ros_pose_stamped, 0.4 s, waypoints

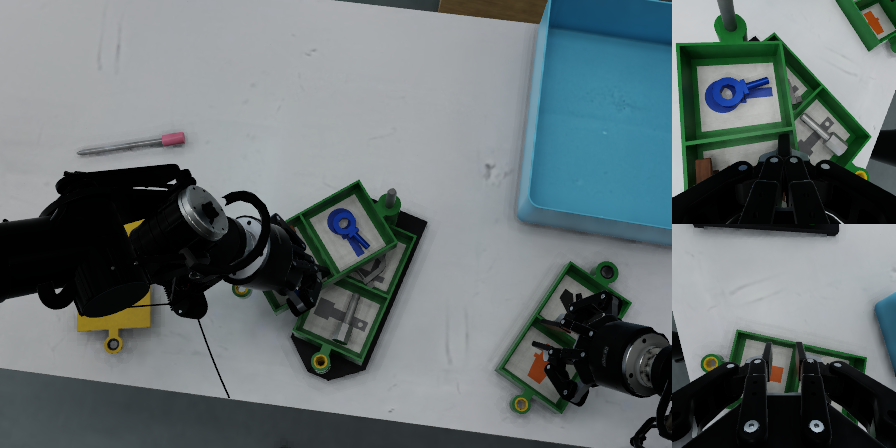R 306 -252 77, 22 40 -89, 95 -30 10, 27. L 348 39 106, 7 -48 -87, -87 -47 19, 0. Camera 174 -2 1019, 25 3 -97, 11 -99 0
right_pose: {position: {x: 0.3065, y: -0.2522, z: 0.0771}, orientation: {x: -0.778, y: -0.581, z: -0.216, w: 0.098}}
right_gripper: {position: 0.0265}
left_pose: {position: {x: 0.3477, y: 0.0387, z: 0.1061}, orientation: {x: 0.842, y: -0.477, z: 0.156, w: 0.199}}
left_gripper: {position: 0.0000}

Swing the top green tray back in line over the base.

right_pose: {position: {x: 0.3057, y: -0.2990, z: 0.0672}, orientation: {x: -0.825, y: -0.505, z: -0.221, w: 0.123}}
left_pose: {position: {x: 0.3248, y: -0.0018, z: 0.1059}, orientation: {x: 0.838, y: -0.480, z: 0.136, w: 0.223}}
